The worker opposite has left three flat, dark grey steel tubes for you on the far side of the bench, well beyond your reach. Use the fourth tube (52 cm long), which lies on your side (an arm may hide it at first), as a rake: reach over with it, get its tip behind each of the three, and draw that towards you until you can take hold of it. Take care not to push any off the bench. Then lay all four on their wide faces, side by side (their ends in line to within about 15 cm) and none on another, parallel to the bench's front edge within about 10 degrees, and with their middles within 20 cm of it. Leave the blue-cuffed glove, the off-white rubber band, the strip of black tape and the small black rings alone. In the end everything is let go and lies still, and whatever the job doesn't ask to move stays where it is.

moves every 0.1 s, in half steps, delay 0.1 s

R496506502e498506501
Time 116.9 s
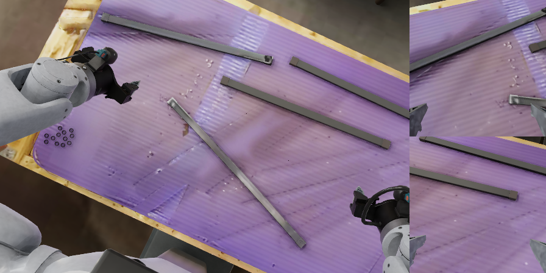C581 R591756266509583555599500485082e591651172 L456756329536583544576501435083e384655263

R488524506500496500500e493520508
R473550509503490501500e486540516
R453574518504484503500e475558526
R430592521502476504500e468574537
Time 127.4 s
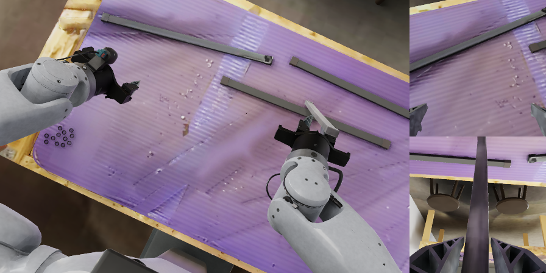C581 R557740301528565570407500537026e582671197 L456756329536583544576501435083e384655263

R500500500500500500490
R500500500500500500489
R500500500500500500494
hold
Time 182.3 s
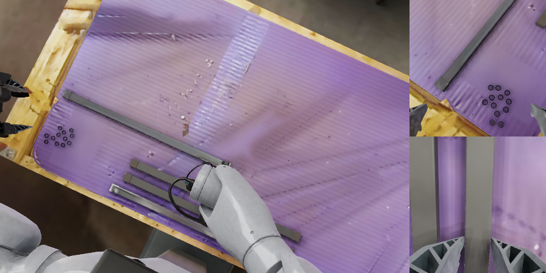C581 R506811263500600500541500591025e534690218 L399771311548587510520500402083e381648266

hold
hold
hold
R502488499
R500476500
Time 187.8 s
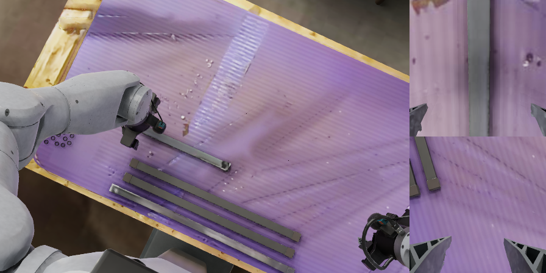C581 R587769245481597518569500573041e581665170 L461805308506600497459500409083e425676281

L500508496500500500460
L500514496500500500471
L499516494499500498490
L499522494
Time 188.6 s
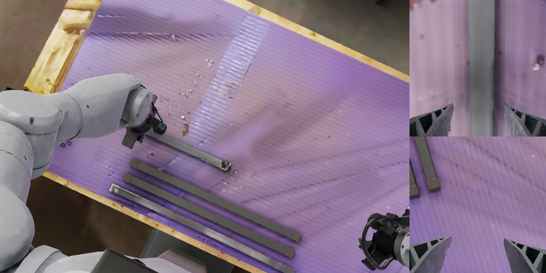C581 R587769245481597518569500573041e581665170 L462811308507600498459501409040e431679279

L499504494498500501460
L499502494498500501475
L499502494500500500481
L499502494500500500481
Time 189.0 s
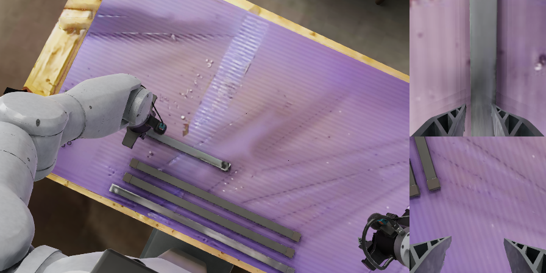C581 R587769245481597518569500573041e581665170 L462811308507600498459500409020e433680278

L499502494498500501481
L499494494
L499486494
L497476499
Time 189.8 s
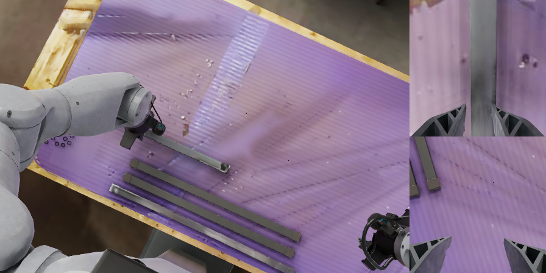C581 R587769245481597518569500573041e581665170 L461805307506600496459499409020e425676281

L504470507
L504482507
L504494507
L503498505
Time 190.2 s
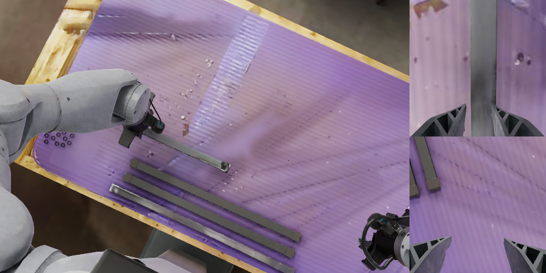C581 R587769245481597518569500573041e581665170 L461801307506600496459499409020e421674282

L503496505
L503496505
L503498505
L502498504
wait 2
L514504493e508504498
L550514471e529518491
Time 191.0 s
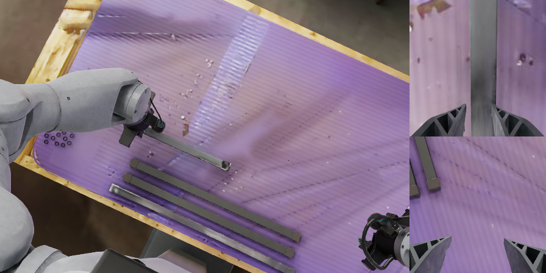C581 R587769245481597518569500573041e581665170 L462801307506600497459500409020e422674282

L601524438e560534480
L640530404e583544468
L658524384e598544458
L659512376e599538453
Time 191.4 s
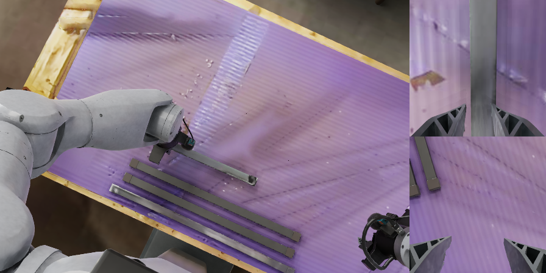C581 R587769245481597518569500573041e581665170 L482805296506600498460500408020e433680278

L645502379e591528450
L615494397e574520457
L570494432e546510471
L527498470e518504486
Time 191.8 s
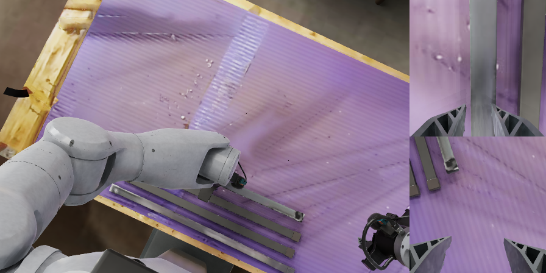C581 R587769245481597518569500573041e581665170 L508805275507600497459500409020e450685270

L501502493
L495504496
L495504496
L497502495
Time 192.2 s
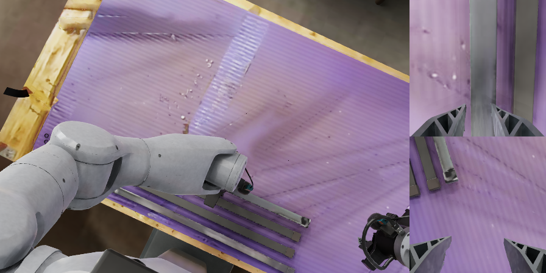C581 R587769245481597518569500573041e581665170 L510805273507600497459500409020e452686268

hold
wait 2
L501508497
L502516499
L500520500
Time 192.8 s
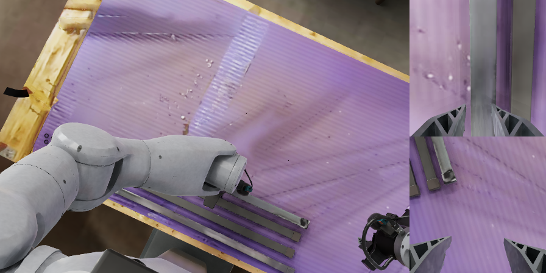C581 R587769245481597518569500573041e581665170 L510806272506600497459500409020e452686268

L498520501
L498516501
L498514501
L498512501
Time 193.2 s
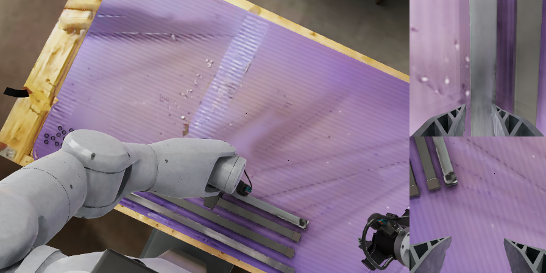C581 R587769245481597518569500573041e581665170 L510809273506600497459500409020e456686265

L498508501500500500514
L498504501500500500508
L499500503503500501505
L498500501
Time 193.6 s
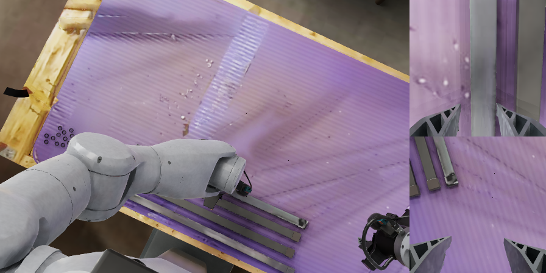C581 R587769245481597518569500573041e581665170 L510811273506600497459500409028e458686264

hold
hold
hold
L499488503
L500476500
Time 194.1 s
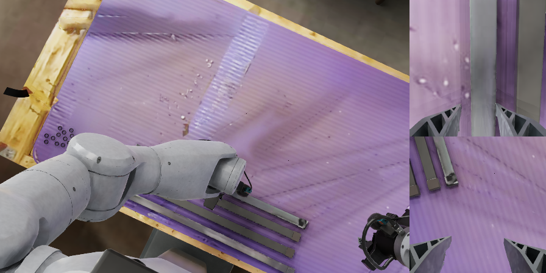C581 R587769245481597518569500573041e581665170 L510810272506600497459500409027e457686264

L503482501
L503482505499500498515
L503474505500500500515
L503468505500500500508
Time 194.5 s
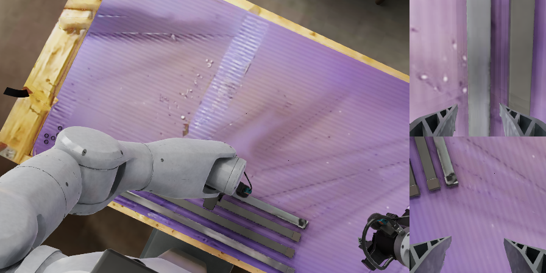C581 R587769245481597518569500573041e581665170 L509807272506600497459500409037e453686267

L506480503
L503492505
L502496504
L502498504
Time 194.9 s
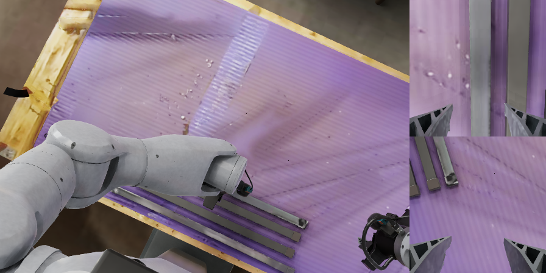C581 R587769245481597518569500573041e581665170 L510804272506600497459500409041e450686269

L504498503
L504498503
hold
hold
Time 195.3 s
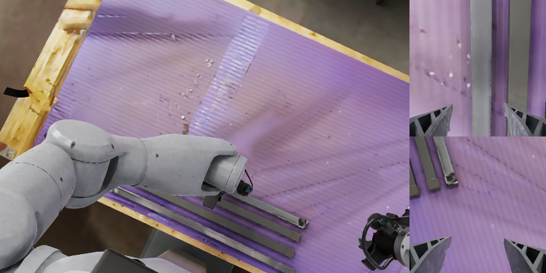C581 R587769245481597518569500573041e581665170 L510803272506600497459500409041e449686269

L495500498497498499500e491502500
L473504492492490497500e468504499
L441508486484482495500e436508495
L410508488477474494500e407506490
L387502505478468493500e386500485
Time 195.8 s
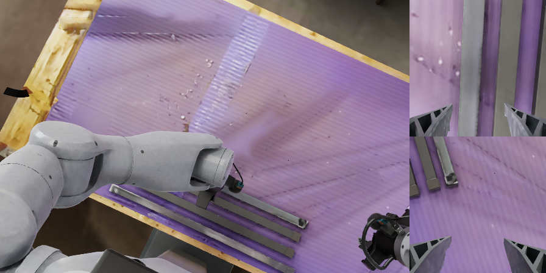C581 R587769245481597518569500573041e581665170 L503804271510599489467493406041e441686269

L369490526482466491500e369488483
L352472550488466490500e359472481
L339454577497468490500e358454479
L335434595505476493500e365438480
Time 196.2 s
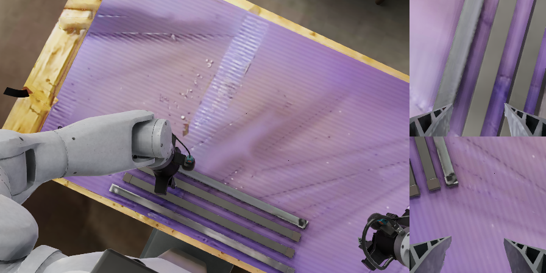C581 R587769245481597518569500573041e581665170 L478799278521596482489484402041e416682266

L340416604512484496500e379426484
L355404607516492496500e395418489
L377400598517500498500e416418494
L405406581516506501500e436426498
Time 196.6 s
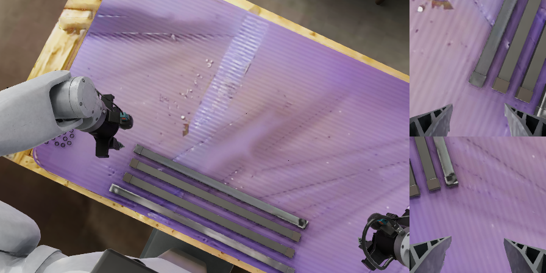C581 R587769245481597518569500573041e581665170 L448782300527596492498492400041e393668263

L438424557514508502500e457442500
L464454530508506503500e475462500
L486484507e491484500
L497498499
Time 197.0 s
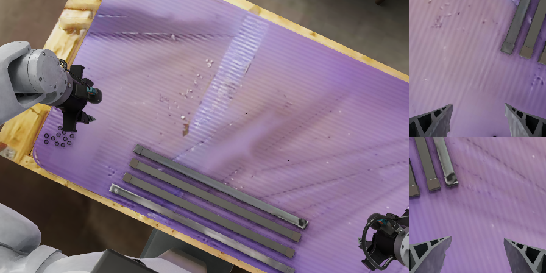C581 R587769245481597518569500573041e581665170 L437769310526597498494500400041e385658263

hold
hold
hold
hold
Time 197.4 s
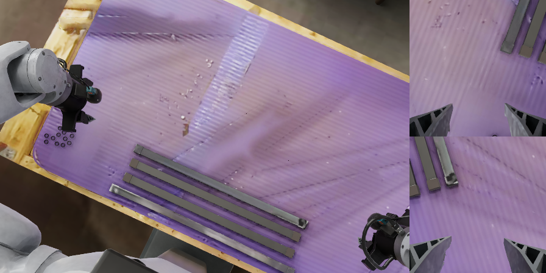C581 R587769245481597518569500573041e581665170 L437769310526597498494500400041e385657263

hold
hold
hold
hold
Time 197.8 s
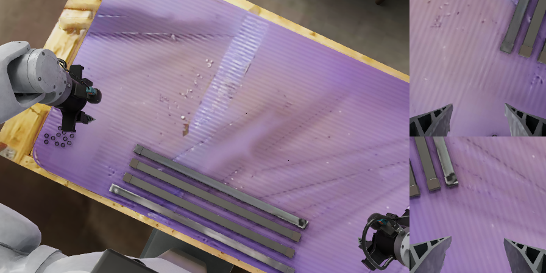C581 R587769245481597518569500573041e581665170 L437769310526597498494500400041e385657263

hold
hold
hold
hold
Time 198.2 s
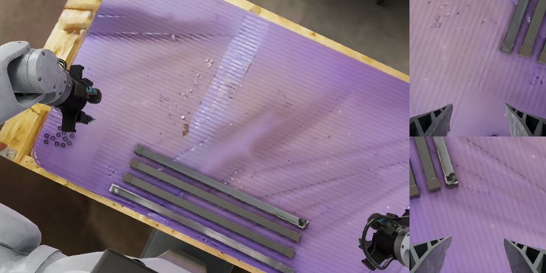C581 R587769245481597518569500573041e581665170 L437769310526597498494500400041e385657263

done
